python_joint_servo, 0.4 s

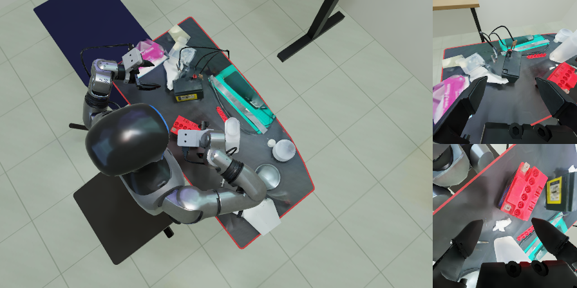R joints -72 -39 58 -49 -7 54 82, 154 16 118, -12 39 -91, 64 73 22, 82. L joints 18 39 71 -47 -18 74 -77, 164 279 173, 76 -31 -57, -34 -94 5, 82. Camera 70 -182 905, 15 19 -97, 78 -62 0
right.servo_j([-1.250, -0.687, 1.015, -0.848, -0.122, 0.947, 1.436])
right.gripper.move(0.082)
left.servo_j([0.307, 0.674, 1.242, -0.822, -0.321, 1.299, -1.346])
left.gripper.move(0.082)

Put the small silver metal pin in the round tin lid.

right.servo_j([-1.402, -0.712, 1.376, -0.822, -0.219, 0.975, 1.441])
